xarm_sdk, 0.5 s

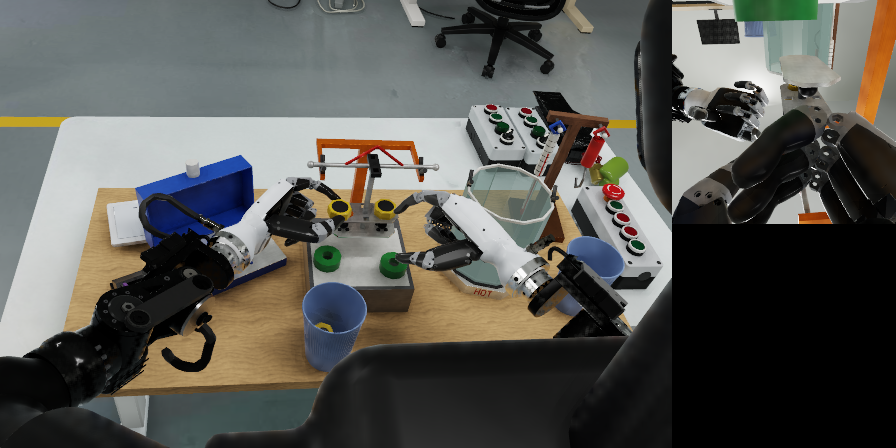R 408 -6 196, 16 97 -19, 90 -6 42, 53, tips -47 118 181, -49 190 196, -54 128 145, -73 134 134, -93 140 125. L 471 66 184, 2 -99 16, 100 3 2, 29, tips 34 107 190, 37 172 201, 41 122 149, 63 127 142, 84 130 134. Camera -116 200 742, 70 -16 -70, -12 -99 10
right.set_servo_cartesian([407.6, -5.7, 196.0, 114.3, -62.4, 149.0])
right.set_gripper_position(482)
right.move_thumb(-47.2, 118.4, 181.0)
right.move_index(-49.0, 190.1, 195.6)
right.move_middle(-53.8, 128.1, 145.0)
right.move_ring(-73.1, 133.6, 134.2)
right.move_little(-92.6, 139.5, 124.5)
left.set_servo_cartesian([470.8, 66.2, 183.8, 7.9, 80.4, -80.7])
left.set_gripper_position(262)
left.move_thumb(34.4, 106.8, 189.6)
left.move_index(37.0, 172.5, 201.1)
left.move_middle(41.3, 122.0, 148.7)
left.move_ring(62.8, 126.8, 141.7)
left.move_little(83.8, 130.4, 134.4)

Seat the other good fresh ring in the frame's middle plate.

right.set_servo_cartesian([445.8, -37.4, 102.1, 17.6, -87.8, 230.4])
right.set_gripper_position(576)
right.move_thumb(-47.2, 117.4, 181.3)
right.move_index(-48.4, 191.9, 195.2)
left.set_servo_cartesian([491.8, 53.7, 179.0, 8.0, 79.1, -79.6])
left.set_gripper_position(0)
left.move_thumb(34.4, 106.7, 189.6)
left.move_index(36.9, 172.5, 201.1)
left.move_middle(41.3, 122.0, 148.6)
